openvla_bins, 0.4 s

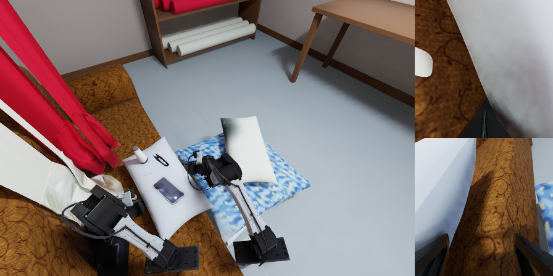R -132 160 1099, -86 -17 47, 49 -7 87, 72. L -328 331 940, 26 -14 96, 85 -43 -30, 0. Camera 1012, -2 -62 -78

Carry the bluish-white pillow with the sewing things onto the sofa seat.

128 131 130 128 129 127 188 125 130 132 128 125 129 0
